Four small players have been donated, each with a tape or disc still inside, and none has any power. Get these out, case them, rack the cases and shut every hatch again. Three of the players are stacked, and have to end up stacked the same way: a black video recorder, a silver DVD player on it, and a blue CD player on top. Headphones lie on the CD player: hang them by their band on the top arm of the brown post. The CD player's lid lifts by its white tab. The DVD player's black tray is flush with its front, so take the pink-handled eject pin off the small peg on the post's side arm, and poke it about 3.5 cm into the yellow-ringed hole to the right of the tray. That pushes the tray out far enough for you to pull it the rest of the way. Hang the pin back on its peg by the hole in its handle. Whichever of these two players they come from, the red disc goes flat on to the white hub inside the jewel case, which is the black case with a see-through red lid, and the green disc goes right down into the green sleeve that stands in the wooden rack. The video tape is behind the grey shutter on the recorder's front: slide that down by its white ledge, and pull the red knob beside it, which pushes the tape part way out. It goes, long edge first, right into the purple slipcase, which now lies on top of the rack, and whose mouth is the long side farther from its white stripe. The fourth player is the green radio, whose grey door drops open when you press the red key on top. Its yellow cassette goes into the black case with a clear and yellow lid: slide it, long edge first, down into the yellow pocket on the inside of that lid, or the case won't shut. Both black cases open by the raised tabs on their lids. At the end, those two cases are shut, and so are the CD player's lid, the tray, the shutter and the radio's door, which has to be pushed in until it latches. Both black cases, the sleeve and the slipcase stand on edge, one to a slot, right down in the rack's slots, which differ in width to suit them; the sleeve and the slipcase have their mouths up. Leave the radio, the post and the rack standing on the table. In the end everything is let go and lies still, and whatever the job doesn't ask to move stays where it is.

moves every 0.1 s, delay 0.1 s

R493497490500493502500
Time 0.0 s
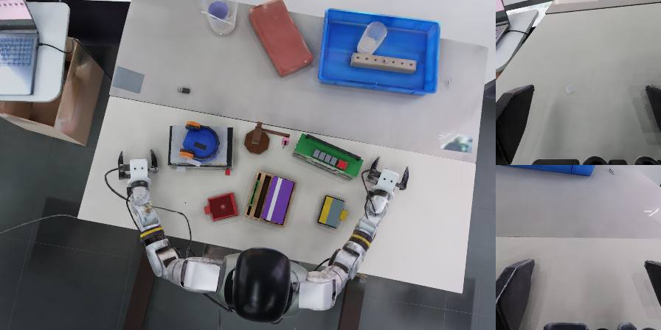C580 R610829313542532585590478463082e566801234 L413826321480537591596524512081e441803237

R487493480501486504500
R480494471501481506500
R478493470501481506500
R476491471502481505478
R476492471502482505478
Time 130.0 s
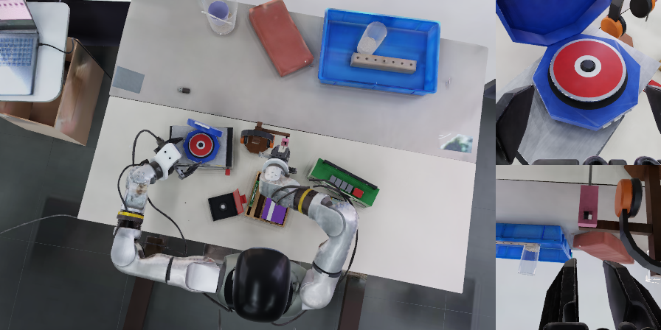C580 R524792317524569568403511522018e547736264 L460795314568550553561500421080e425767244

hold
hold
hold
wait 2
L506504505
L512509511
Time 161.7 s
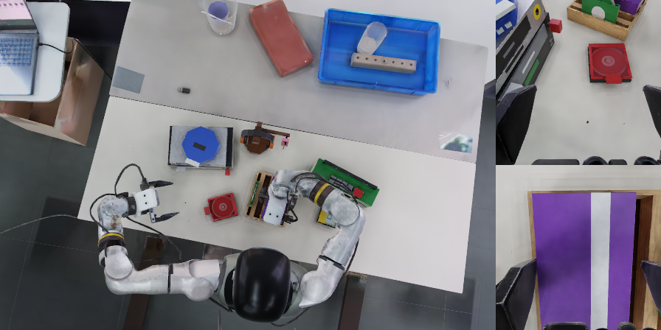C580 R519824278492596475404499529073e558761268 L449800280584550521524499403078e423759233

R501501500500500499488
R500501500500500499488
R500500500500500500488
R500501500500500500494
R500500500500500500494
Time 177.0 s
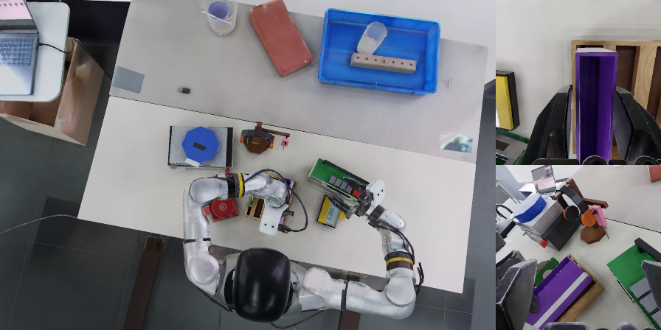C580 R555788289427530561567548557077e583750221 L520815270514596475406521527024e470763281

L499503499501500502500
L501506499502500504500
L501507499502500505500
L501508500502500506500
L502508500501500508500
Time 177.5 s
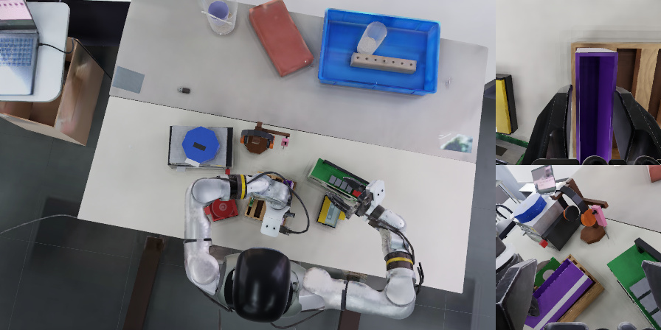C580 R555788289427530561567548557078e583750221 L520816270510597477405517527024e473763281

L503508501501500511500
L503505501500500510500
L502505502499499509500e519495497
L502506502499500508500e519495496
L501506503499499507500
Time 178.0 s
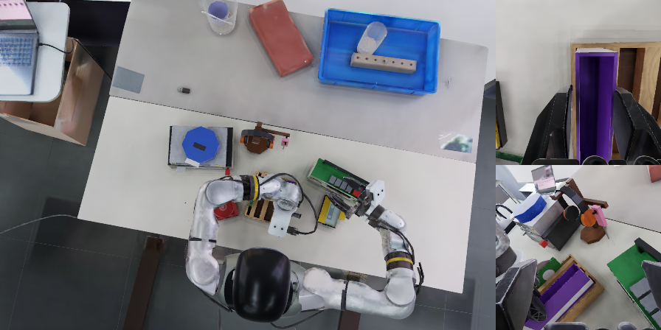C580 R555788289427530561567548557077e583750221 L522819270496597477404502528024e480763280

L500504502499499504500
L499502501
hold
hold
hold
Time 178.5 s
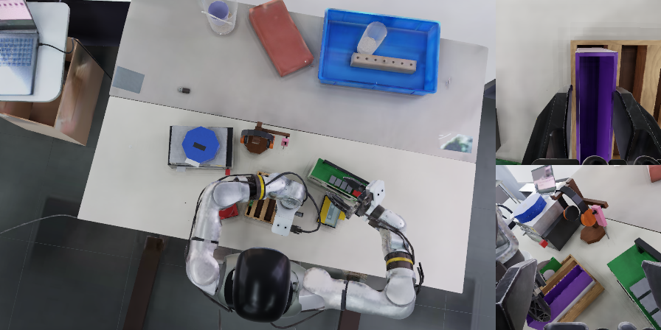C580 R555788289427530561567548557078e583750221 L522819270494597476404501528024e483762280

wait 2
L500500500500500500514
L500500501500500500510
L500500501500500500505
hold
L501489502
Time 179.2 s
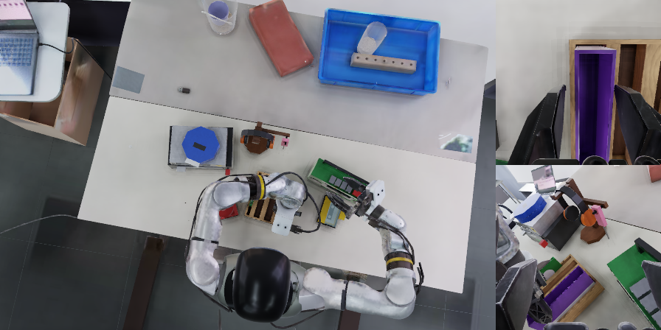C580 R555788289427530561567548557078e583750221 L522819271494597477404500528034e482761280

L502477505
L499473506496494496500e492479501
L495476507492487493500e481481502
L488484505489483492500
L486490502488483491500
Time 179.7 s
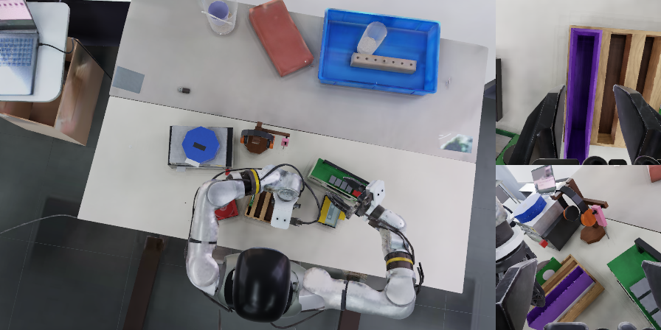C580 R555788289427530561567548557078e583750221 L520810275502596471401507515034e476756280

L485493501489483491500
L483494503489481491500
L482496502489481491500
L481497502489482491500
L480497502490481491500
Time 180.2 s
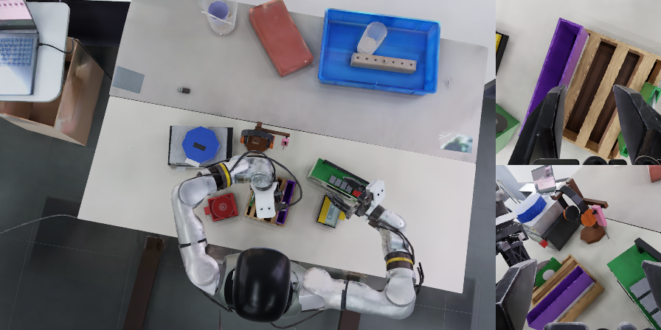C580 R555788289427530561567548557078e583750221 L512808277525589461404520483034e460756279

L480497501490482491500
L479498500490482491494
L478498501490481491494
L478498501491481491493
L479498501491481491500
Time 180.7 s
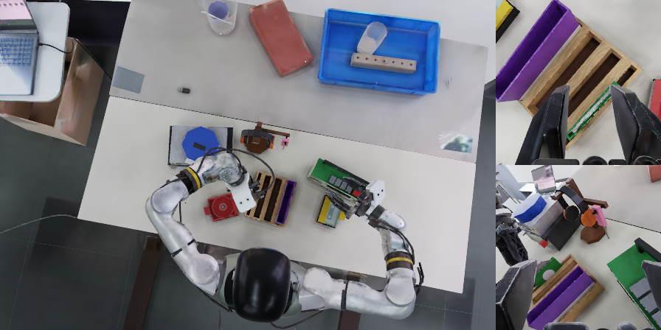C580 R555788289427530561567548557078e583750221 L501807280548579462417528451027e445758273

L478499501492481491494
L478499502492481491500
L477498502492481491494
L477498503492481491500
L476498505493480492494
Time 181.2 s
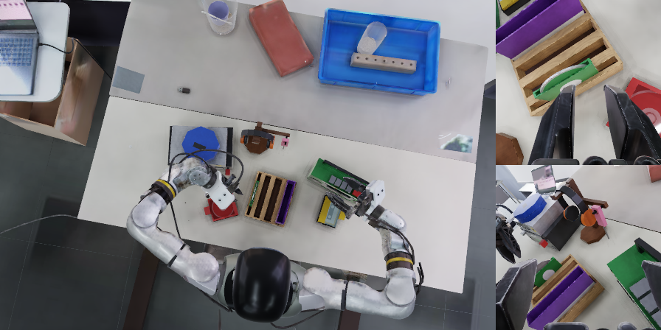C580 R555788289427530561567548557078e583750221 L490807281567568471439529426018e435759263

L476499506493479493495
L475499507493478493494
L475500508493478493500
L474500510493478494500
L473500512493477494500
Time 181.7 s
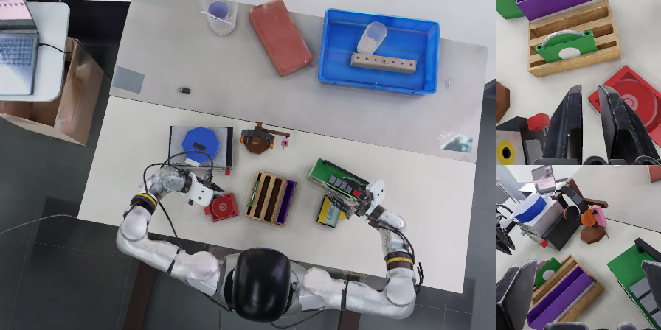C580 R555788289427530561567548557078e583750221 L479807284580559489468525409011e429758255

L472500514493477494500
L472501515493477494500
L471502516493477495490
L469502517492476496490
L468503519492476496500
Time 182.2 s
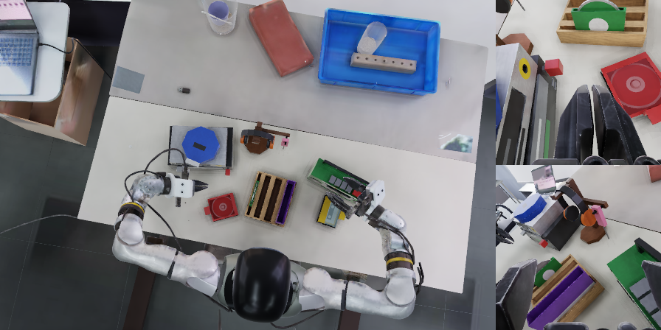C580 R555788289427530561567548557078e583750221 L466807292584552513505516401000e428759251

L467505519492476496500
L468507519493477497500
L473507516493480497500
L477507513494483498500
L484506507496489499500
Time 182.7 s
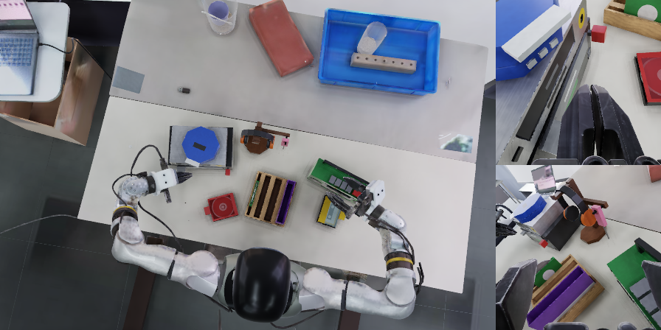C580 R555788289427530561567548557078e583750221 L457808299581549531532507405000e427760251

L486506506496491500500
L486506505496492500500
L486507505496492500500
L486507504496492500500
L487506503497492500500
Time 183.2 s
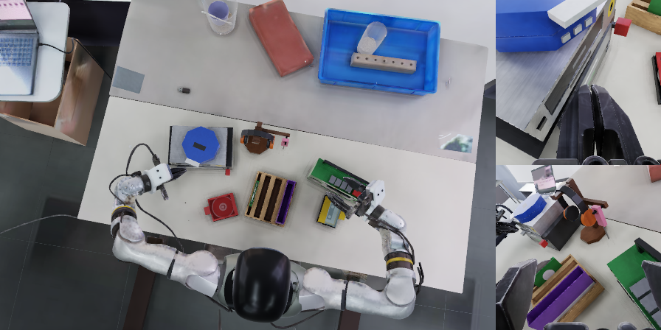C580 R555788289427530561567548557078e583750221 L453809302579549537541504409000e427761252

L487506503497492500500
L488506503497493500500
L489506503497494501500
L491505500497496501500
L492505498498497501500
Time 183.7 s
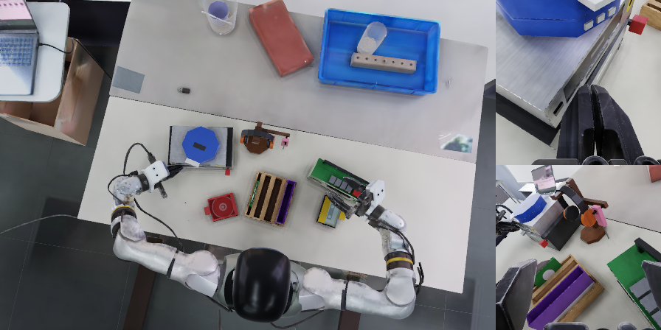C580 R555788289427530561567548557078e583750221 L451810304577549541547501412000e428762252

L494504498498498501500
L494504498
L495503498
L494503498
L495503498
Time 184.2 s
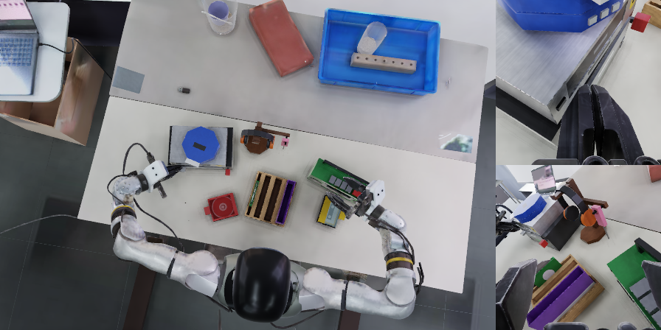C580 R555788289427530561567548557078e583750221 L450811304576550541548500412000e428762252

L497502499
L498500499
hold
hold
hold
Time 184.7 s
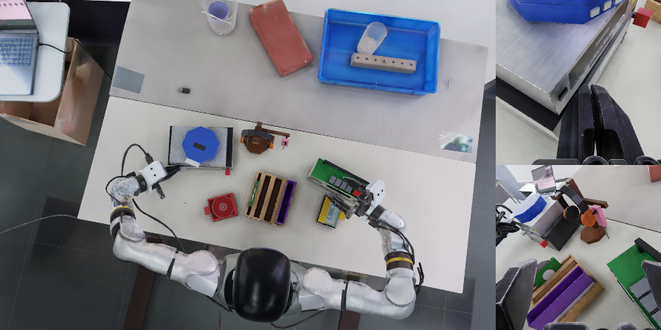C580 R555788289427530561567548557078e583750221 L449811304576550542548500413000e427763252

hold
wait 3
L500508500
L500515500
L498512502
L498509503
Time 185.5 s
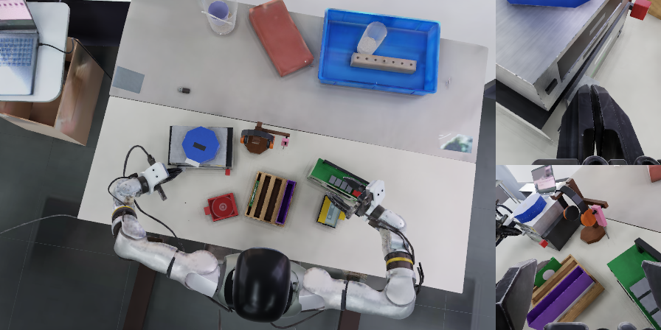C580 R555788289427530561567548557078e583750221 L450815303576551541548499412000e428765253

L498509503
L499511502
L499506502
L498505501
L498506501
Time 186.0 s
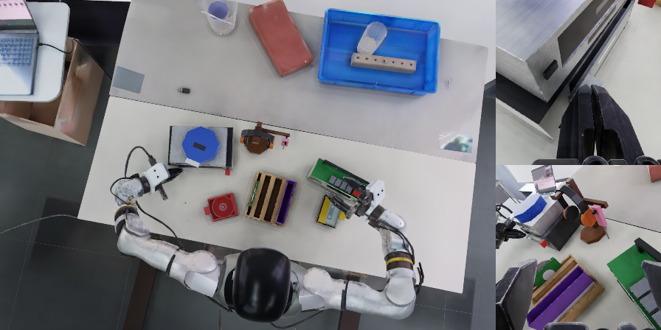C580 R555788289427530561567548557078e583750221 L450819303576550541548499412000e429769254

L499508501
L499507502
L499506502
L499503502
L499503501
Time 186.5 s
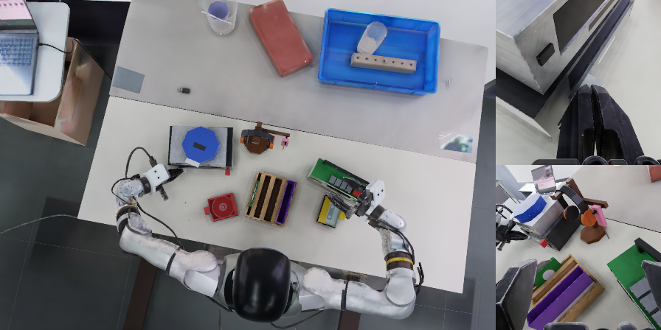C580 R555788289427530561567548557078e583750221 L450821304576550541547501412000e429771255

L499503500
L499503500
L499503500
L499503500
L499503500
L499503499
L499503499
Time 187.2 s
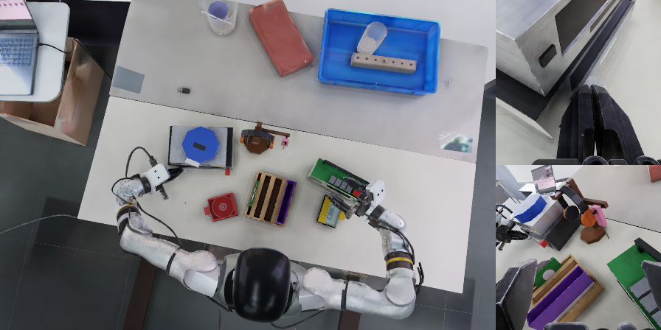C580 R555788289427530561567548557078e583750221 L450821304576549542547501412000e429770255

L494492496
L489481493
L496478488501507504514
L504480487503515508506
L509486486504520511500
L511489486505521512500
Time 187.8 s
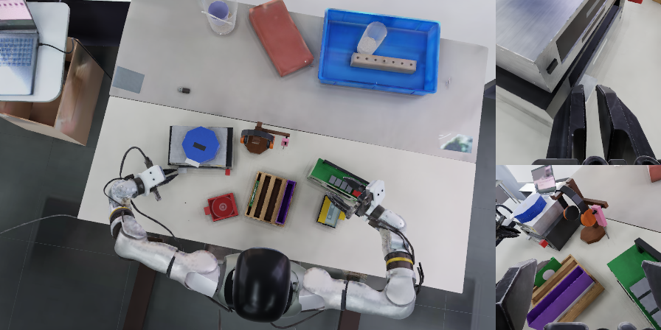C580 R555788289427530561567548557078e583750221 L448814300575556535538506408003e428764252

L513490486505522512506
L512489487506521512506
L514491488506521512506
L515491489506521512500
L516491491507522512505
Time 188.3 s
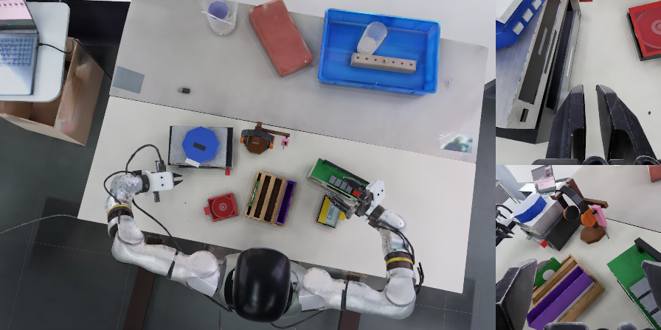C580 R555788289427530561567548557078e583750221 L452810295572568517507518402010e428758251

L516491491507522512500
L517491492507522511500
L517491493508521511500
L517492493508521512505
L516492494509521512505
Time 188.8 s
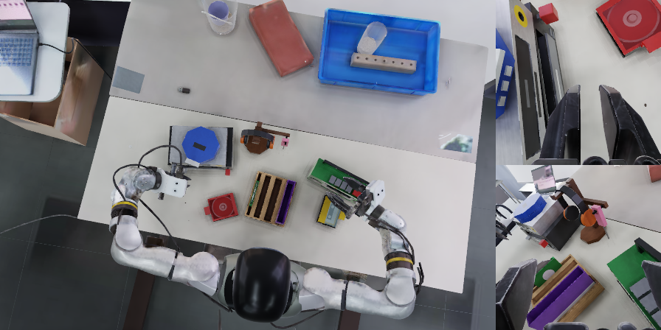C580 R555788289427530561567548557078e583750221 L459807291560580503470526408016e428754250

L517493496509521512506
L517494496509521512500
L517495498510521512500
L517495499510521511500
L518496502511522511505
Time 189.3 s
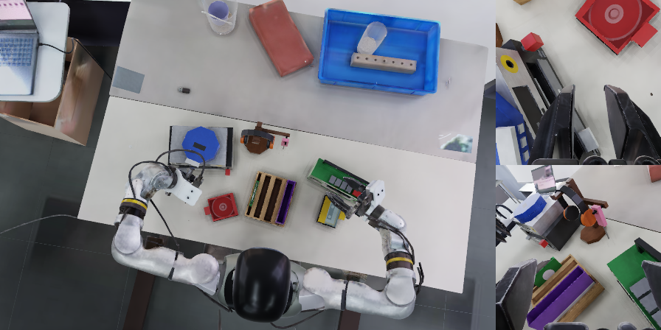C580 R555788289427530561567548557078e583750221 L464806289546589498444528422020e429753251

L518497504511521512505
L518498506511521512505
L517498506512520512500
L517499508512521512500
L516499509513520512500
